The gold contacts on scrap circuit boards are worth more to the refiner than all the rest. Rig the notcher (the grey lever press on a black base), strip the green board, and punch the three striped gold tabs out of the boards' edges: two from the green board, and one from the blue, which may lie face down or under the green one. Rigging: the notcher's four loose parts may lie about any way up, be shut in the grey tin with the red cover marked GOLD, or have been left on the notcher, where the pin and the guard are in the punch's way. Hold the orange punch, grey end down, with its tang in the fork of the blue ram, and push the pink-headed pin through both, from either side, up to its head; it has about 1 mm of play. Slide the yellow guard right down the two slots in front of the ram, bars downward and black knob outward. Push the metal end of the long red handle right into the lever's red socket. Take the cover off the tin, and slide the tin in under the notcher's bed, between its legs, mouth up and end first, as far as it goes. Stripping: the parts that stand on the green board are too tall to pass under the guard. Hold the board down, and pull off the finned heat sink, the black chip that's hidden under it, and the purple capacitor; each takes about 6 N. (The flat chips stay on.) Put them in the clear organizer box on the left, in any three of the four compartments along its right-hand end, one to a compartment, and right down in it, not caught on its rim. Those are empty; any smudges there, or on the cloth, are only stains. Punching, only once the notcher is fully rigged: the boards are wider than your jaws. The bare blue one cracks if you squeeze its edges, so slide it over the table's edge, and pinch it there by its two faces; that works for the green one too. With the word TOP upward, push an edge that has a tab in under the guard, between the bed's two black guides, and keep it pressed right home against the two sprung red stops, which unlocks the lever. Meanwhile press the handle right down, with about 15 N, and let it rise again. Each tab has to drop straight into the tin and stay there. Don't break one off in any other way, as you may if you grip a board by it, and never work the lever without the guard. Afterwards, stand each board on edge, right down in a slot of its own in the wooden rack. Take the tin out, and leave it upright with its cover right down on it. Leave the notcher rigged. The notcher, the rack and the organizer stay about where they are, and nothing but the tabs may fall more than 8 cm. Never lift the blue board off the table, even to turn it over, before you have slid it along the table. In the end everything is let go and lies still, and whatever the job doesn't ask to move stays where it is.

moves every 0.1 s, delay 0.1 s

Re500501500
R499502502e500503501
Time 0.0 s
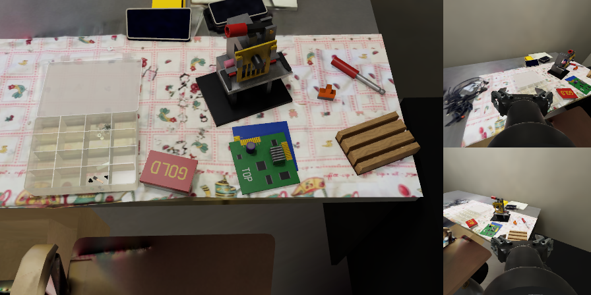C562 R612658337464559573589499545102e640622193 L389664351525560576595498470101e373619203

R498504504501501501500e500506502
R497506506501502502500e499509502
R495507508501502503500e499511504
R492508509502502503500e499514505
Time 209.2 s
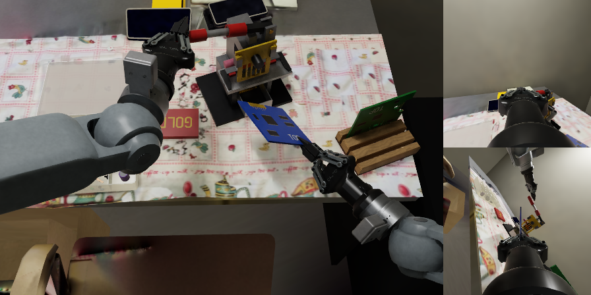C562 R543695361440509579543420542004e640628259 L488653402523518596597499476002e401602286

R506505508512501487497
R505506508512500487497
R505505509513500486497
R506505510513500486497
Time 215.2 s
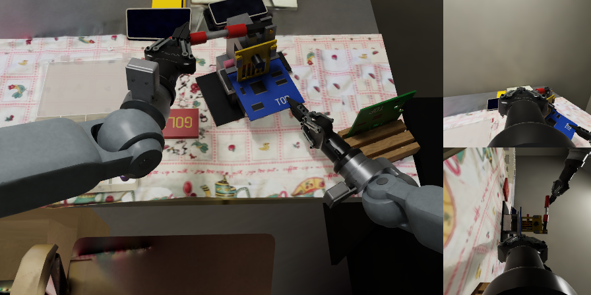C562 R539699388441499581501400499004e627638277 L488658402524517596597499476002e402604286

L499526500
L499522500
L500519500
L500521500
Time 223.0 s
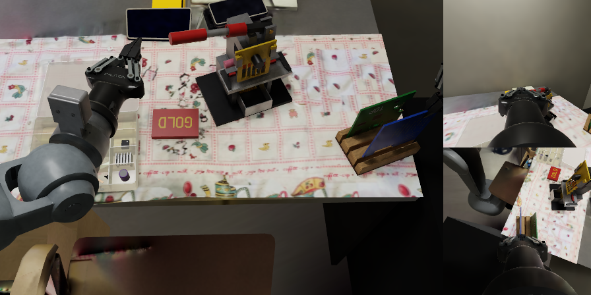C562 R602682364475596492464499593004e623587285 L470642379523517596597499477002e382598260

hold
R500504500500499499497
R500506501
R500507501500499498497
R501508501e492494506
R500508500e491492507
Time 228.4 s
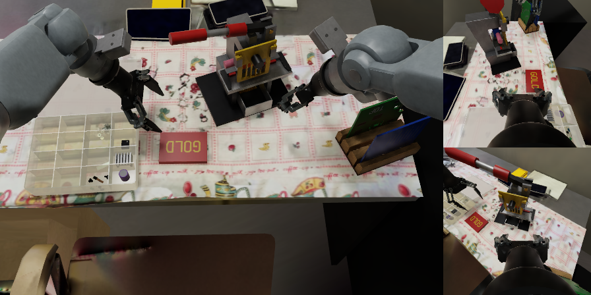C562 R542695386476589539581496559088e609582295 L471710383550586501502499400097e425607301

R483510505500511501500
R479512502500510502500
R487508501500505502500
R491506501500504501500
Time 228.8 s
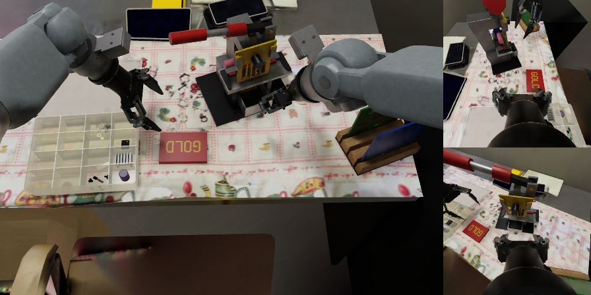C562 R534700387479588543588498547088e600582300 L471709384550586501503500400097e425607301

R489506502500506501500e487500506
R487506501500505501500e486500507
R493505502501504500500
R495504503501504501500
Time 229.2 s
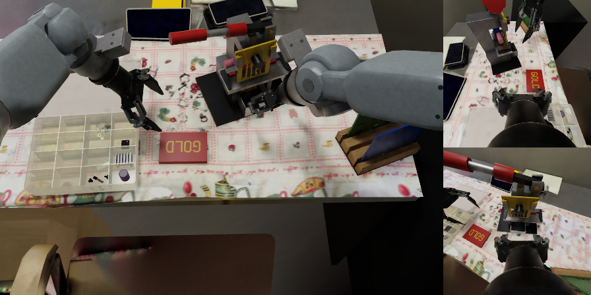C562 R530701388482588545591499541088e597582302 L471710384550586501503500400097e426607301

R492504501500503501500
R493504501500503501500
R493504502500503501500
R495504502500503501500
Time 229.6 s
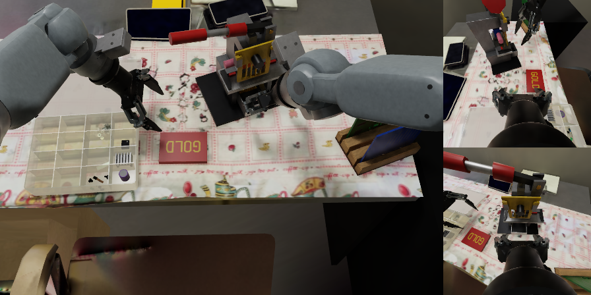C562 R528703388483587546593499537088e595584304 L471710384550586501503500400097e426607301

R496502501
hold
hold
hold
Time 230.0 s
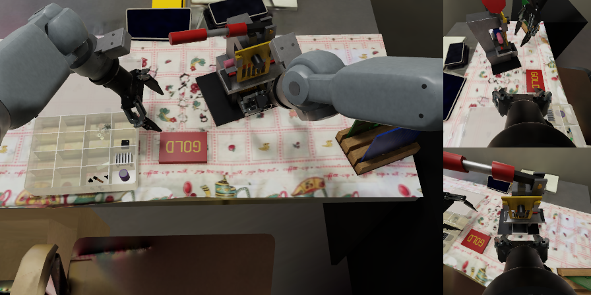C562 R527703389484587546594499534088e594585305 L471710384550586501503500400097e425607301

R497509504 L504499487
R496517507500500501500 L509499475
R497516506 L511499467499502500500
R499509505 L511501468
R499505504 L509501474
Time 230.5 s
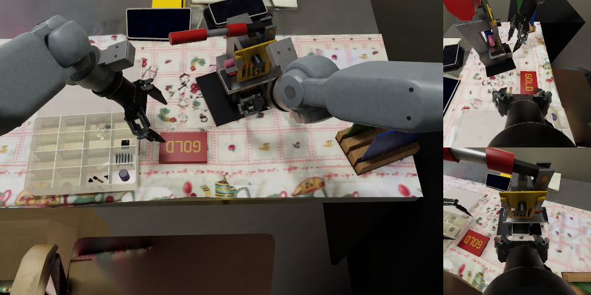C562 R526709391483587546594500534088e592588306 L474709375550587501502500400097e419601297

R499505503501500501500 L506500479
R499504502 L505500483
R500503501 L502499490
R500504503 L500499496
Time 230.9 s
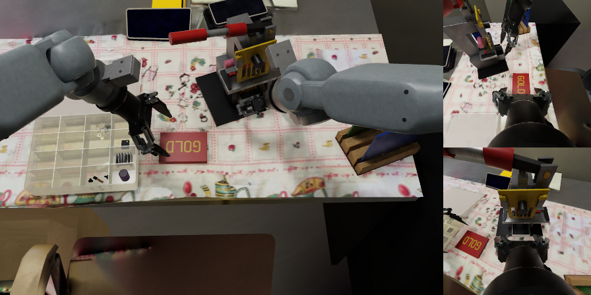C562 R525710392482587547594501534088e591590307 L477710368550586500501500400097e415597295

R499507504 L498499500
R498508503 L498499500
R499504502 L498499500
R499504502
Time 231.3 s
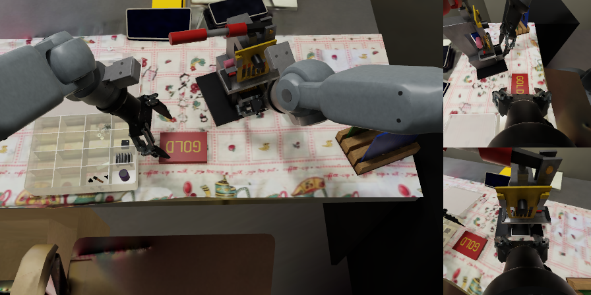C562 R525712393482587547594501534088e590592308 L477709367550586500501499400097e415596294

R499505503
R499507503
R499505503
R500502502
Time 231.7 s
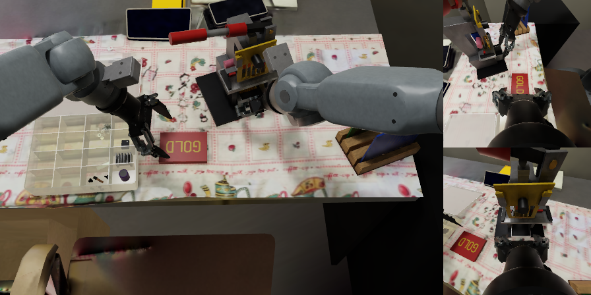C562 R524714393482586547594501534088e589593308 L477709367550586500501500400097e415596294

hold
R500500501500500500460
R500500501500500500460
R500501500500500500460
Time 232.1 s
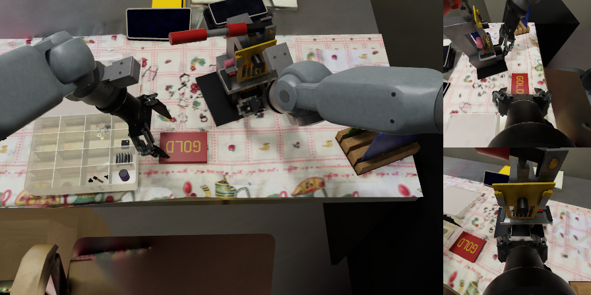C562 R524715394482586547594501534073e589593308 L477709367550587500501500400097e414596294

R500501500500500500460
R500501500500500500460
R500501500500500500460
hold
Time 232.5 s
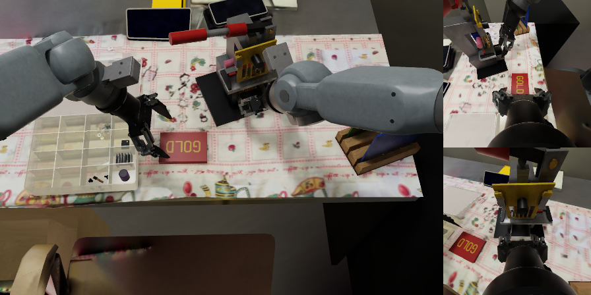C562 R524714394482586547594501534068e589593308 L477709367550587500501500400097e415597295

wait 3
R503496493 L504508501
R505491486 L509516501
R508492481 L512518499
R508495479 L510514500
R509498476 L508511502
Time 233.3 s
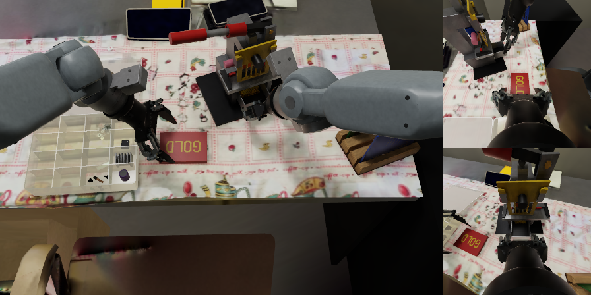C562 R526713390482586547594501534068e592591307 L479714367550587500501499400097e416599296

R509497477 L508511501
R508496478 L509510501
R508496478500498500490 L509510501
R503494482500492500490e518497490 L507505501
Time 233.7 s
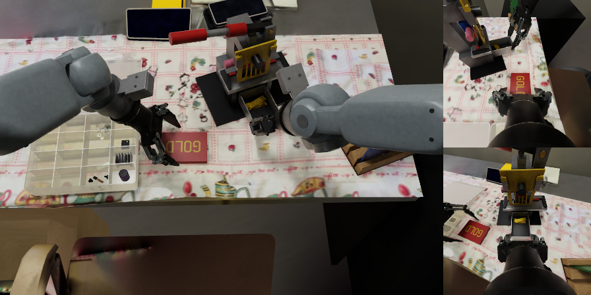C562 R530712379482586547594500535068e599588303 L481719367549587500502500400097e418602297

R499491487500488500490e517496490 L504501501
R496487488500485501490 L503499501500500500460
R495485487500482501490 L503499501500500500460
R499488487500482500490 L503500500500500500460
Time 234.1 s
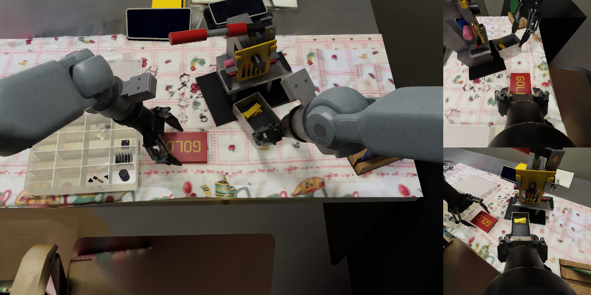C562 R529709373473586542585501553068e604585299 L482720367549587500502499400081e419603298

R498490487500483500490 L503499500500500499460
R498494486500483500490 L503499500500500499460
R498497486501482500490 L503500500500500499460
R498501487501482500490 L503500500
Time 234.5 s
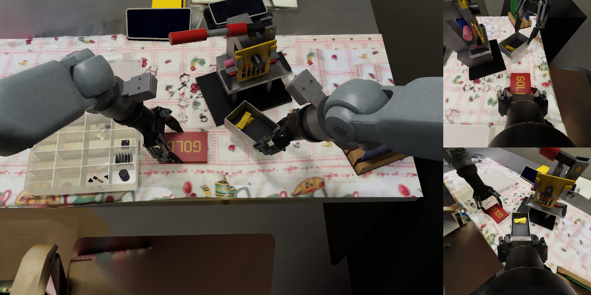C562 R527706366462587533567501574068e607582297 L482720368549587500502500400075e419603298

R498503489500482500490 L502499500
R499506491500483500490 L502499500
R498509491501484500490e499508503 L503499500
R499511490500486500490e499509504 L503499500
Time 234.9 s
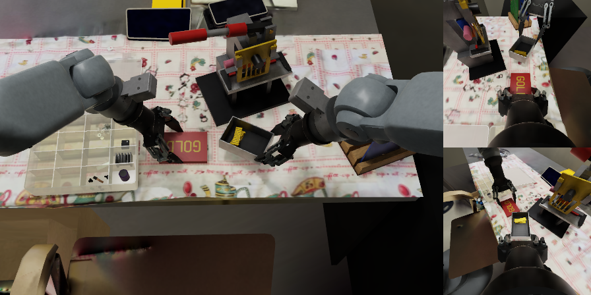C562 R525708361455586522544500590068e606582297 L482720368549587501502500400075e419603298

R497508491500488501490 L503500500
R499508497501491500490 L503500500
R499509497500493500490 L503499500
R500506498500496500490 L503499500
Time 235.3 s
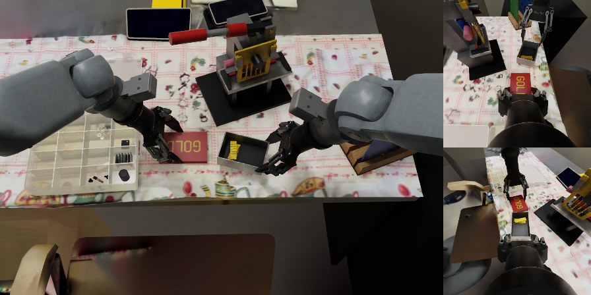C562 R524712357452586515530500595068e605584299 L482720368549587501502500400075e419603298

R500505500 L503499500
R500506500 L503499500
R500507501 L503500500
R500506501 L502500500
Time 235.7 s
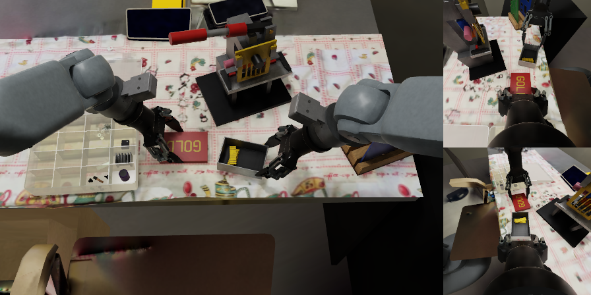C562 R524715356451586513527500596068e604586300 L482720368550587501502500400075e419603298

R500505501
R500503501
hold
R500500501500500500516
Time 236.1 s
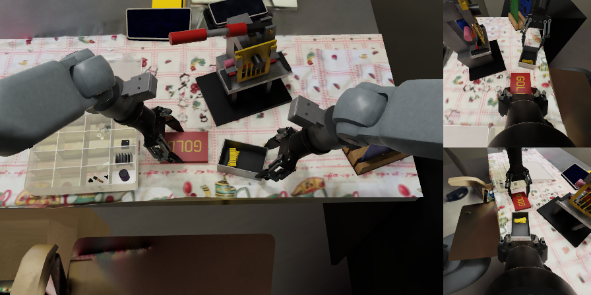C562 R524717356451586513527500596068e604587300 L482720368550587501502500400075e419603298

R500500501500500500516
R500500501500500500514
hold
hold
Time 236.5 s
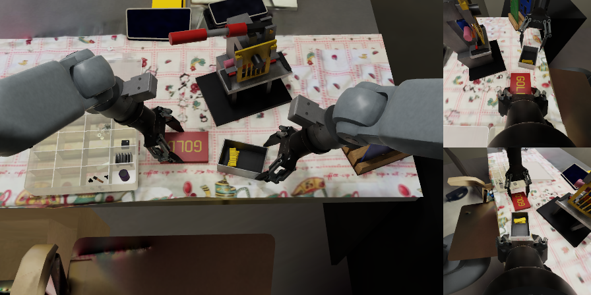C562 R524717357451586513527500596083e604587300 L482720368550587501502500400075e419603298

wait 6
R503493500 L501489500
R506487499 L501478500
R511479499 L508470499501502500490
R514476497 L514470496501503499490
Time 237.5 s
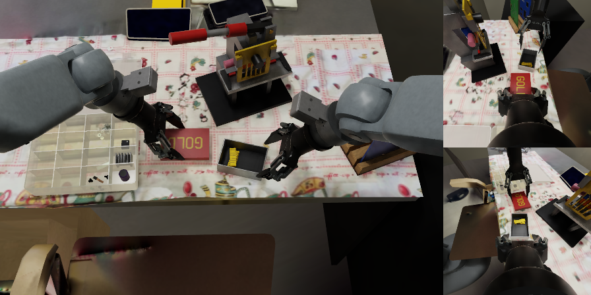C562 R525714357451586513526500596083e604586299 L483716368550587500502499400075e419601297

R509484498 L523474491502505497490
R503495499 L526478490503506497490
R502501497 L524483491503506497490
R502501498 L527489491504507497490
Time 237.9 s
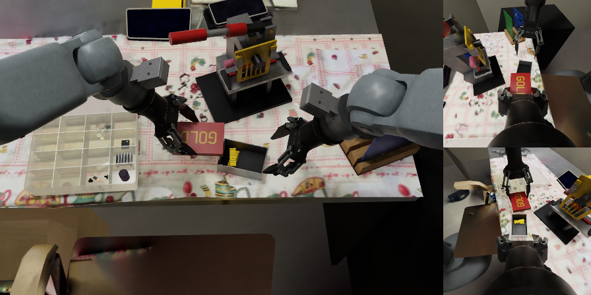C562 R528708356451586513526500596083e607582296 L492705365553585500495503400075e418594296

R502501498 L530495490504507497490
R502501499 L529498489503507497490
R502501499 L516499494502504498490
L512503495501503499490
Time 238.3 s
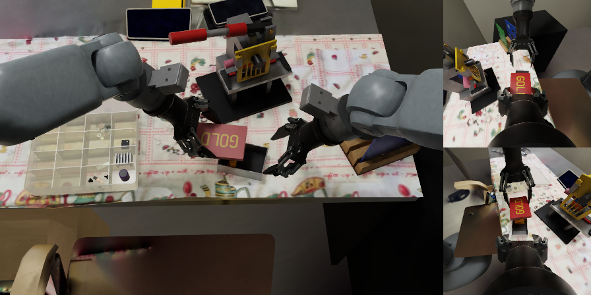C562 R528708356451586513526500596083e607582296 L503702362557582499486508401075e420593297

R502500499 L513506495501503499490
L514506494502503499490
L510504496502503499490
L509503496
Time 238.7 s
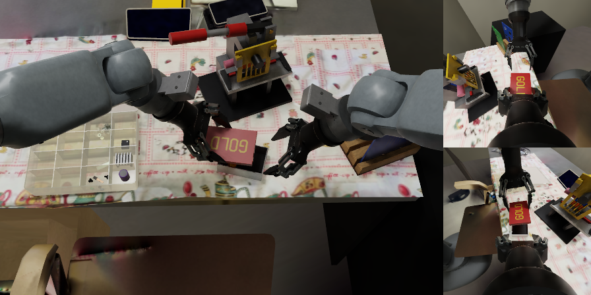C562 R528708356451586513526500596083e607582296 L508704360558581498483510402075e422594298

L507504497501502499490
L506503498
L505503498501501500490
L506502497501502500490
